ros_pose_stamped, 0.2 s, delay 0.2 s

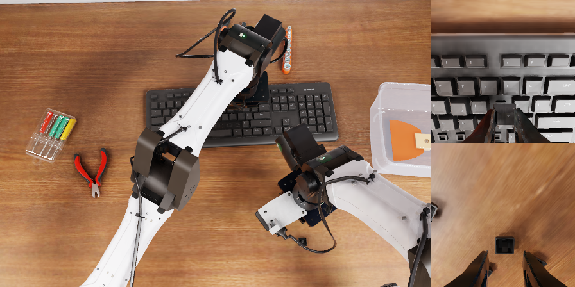R 223 -147 35, 3 1 -100, 83 55 3, 27. L 450 -41 46, 8 -1 -100, 2 -100 1, 15. Camera 27 35 897, 36 -2 -93, -3 -100 1
right_pose: {position: {x: 0.2227, y: -0.1469, z: 0.0348}, orientation: {x: 0.472, y: 0.881, z: 0.010, w: 0.010}}
right_gripper: {position: 0.0272}
left_pose: {position: {x: 0.4502, y: -0.0414, z: 0.0458}, orientation: {x: 0.999, y: 0.009, z: 0.041, w: 0.007}}
left_gripper: {position: 0.0154}

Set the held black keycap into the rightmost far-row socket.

right_pose: {position: {x: 0.2227, y: -0.1471, z: 0.0347}, orientation: {x: 0.473, y: 0.881, z: 0.010, w: 0.010}}
right_gripper: {position: 0.0262}
left_pose: {position: {x: 0.4476, y: -0.0374, z: 0.0350}, orientation: {x: 0.999, y: 0.009, z: 0.033, w: -0.007}}
left_gripper: {position: 0.0124}
